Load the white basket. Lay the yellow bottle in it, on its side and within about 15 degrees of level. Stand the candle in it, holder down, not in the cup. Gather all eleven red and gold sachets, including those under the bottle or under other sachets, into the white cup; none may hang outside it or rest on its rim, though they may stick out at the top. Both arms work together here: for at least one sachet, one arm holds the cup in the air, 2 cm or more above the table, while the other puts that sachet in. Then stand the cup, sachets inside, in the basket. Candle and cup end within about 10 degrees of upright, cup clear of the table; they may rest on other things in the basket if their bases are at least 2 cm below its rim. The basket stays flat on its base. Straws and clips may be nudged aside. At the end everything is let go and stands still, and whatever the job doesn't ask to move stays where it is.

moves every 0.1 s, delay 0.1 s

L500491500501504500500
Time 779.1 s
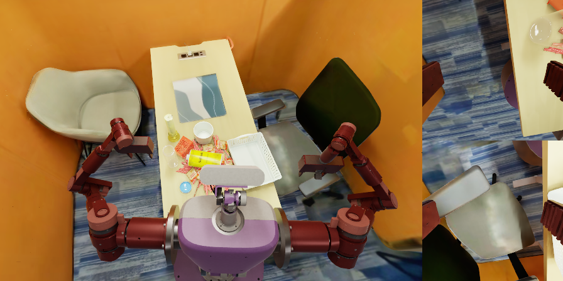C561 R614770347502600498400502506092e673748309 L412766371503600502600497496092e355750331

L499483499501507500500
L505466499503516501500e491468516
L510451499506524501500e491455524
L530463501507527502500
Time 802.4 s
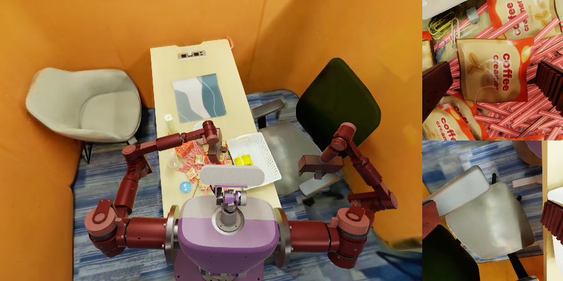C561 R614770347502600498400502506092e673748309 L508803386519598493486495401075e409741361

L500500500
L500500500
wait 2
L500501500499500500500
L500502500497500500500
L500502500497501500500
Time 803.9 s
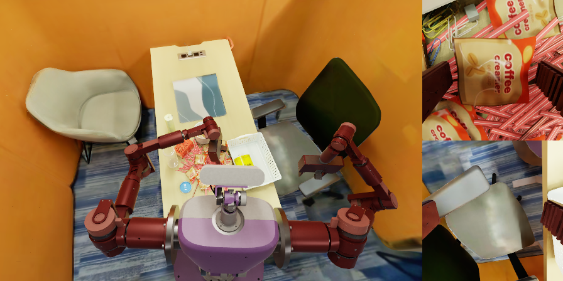C561 R614770347502600498400502506092e673748309 L508804386519597485486488402075e412741361

hold
L500501498499501500478
L499500496499501500478
L499500497500501500492
L500500497500501500491
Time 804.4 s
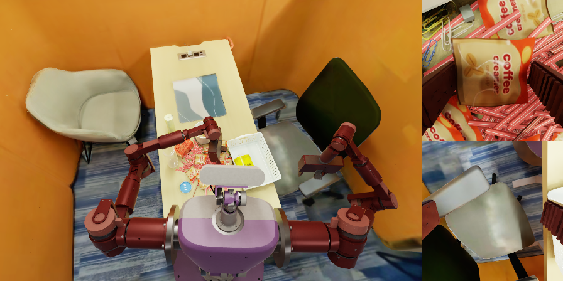C561 R614770347502600498400502506092e673748309 L508804385518597484485487402063e412741361

L500501498500501500491
hold
hold
hold
L499492500
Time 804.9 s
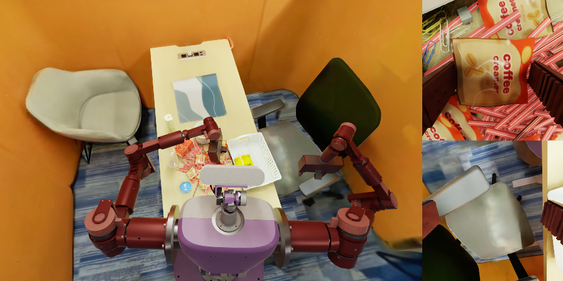C561 R614770347502600498400502506092e673748309 L508804385519597484485487402063e412740361

L500483500
L500464500502500502490
L500448501504500504490
L490449516505501506490
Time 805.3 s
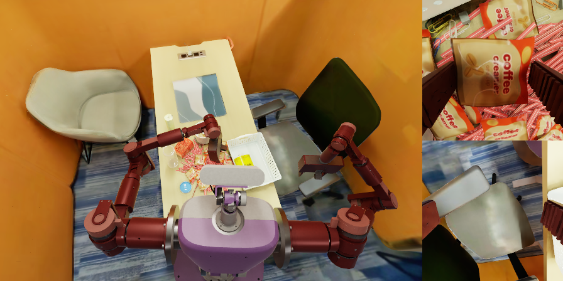C561 R614770347502600498400502506092e673748309 L507794384515598485486487402063e412736363

L481455531506501507490
L472476545506500506490
L466496554505500505490
L465502554505500505490
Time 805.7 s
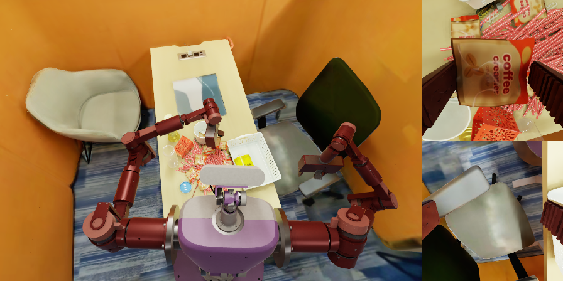C561 R614770347502600498400502506092e673748309 L497779403506600495486496401063e414723367

L467503551505500505490
L476502536503500504490
L485501522502500503490
L493501510
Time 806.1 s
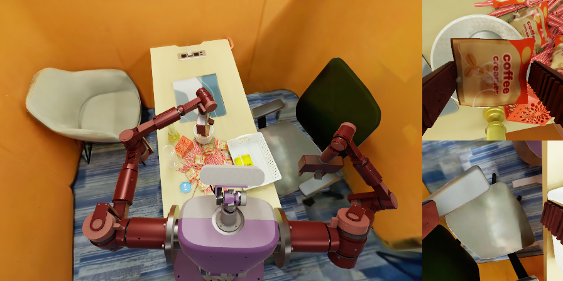C561 R614770347502600498400502506092e673748309 L486781419500600500487500401063e413720368

L499500502
hold
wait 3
L499510501
L499519501
